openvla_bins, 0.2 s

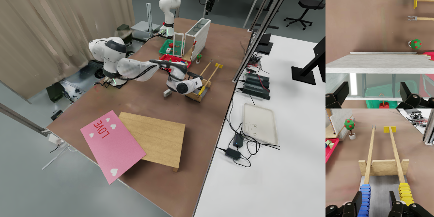R 277 -199 1086, 46 -21 86, 84 43 -34, 50. L 424 -888 1205, 2 58 81, -52 70 -49, 87. Camera 864, -2 -59 -81

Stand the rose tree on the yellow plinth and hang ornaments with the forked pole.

125 126 129 129 129 128 146 128 128 128 128 128 128 255
